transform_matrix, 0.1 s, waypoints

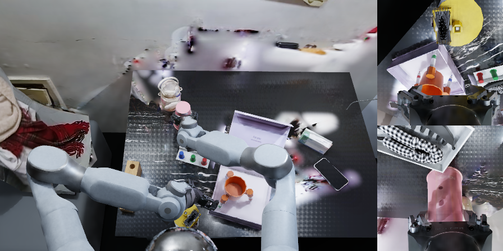R 741 26 85, 74 14 -65, -20 98 -1, 72. L 346 -81 175, 36 -45 -82, 67 73 -10, 101. Camera -31 -5 1344, 49 0 -87, 3 -100 1
right matrix: -0.639 -0.196 0.744 0.741 -0.133 0.981 0.144 0.026 -0.757 -0.006 -0.653 0.085; gripper: 0.072
left matrix: -0.645 0.672 0.364 0.346 0.513 0.734 -0.445 -0.081 -0.566 -0.100 -0.818 0.175; gripper: 0.101

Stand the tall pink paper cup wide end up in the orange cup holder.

right matrix: -0.638 -0.192 0.746 0.741 -0.127 0.981 0.144 0.026 -0.759 -0.003 -0.651 0.122; gripper: 0.066
left matrix: -0.644 0.673 0.363 0.345 0.514 0.732 -0.447 -0.081 -0.567 -0.101 -0.817 0.174
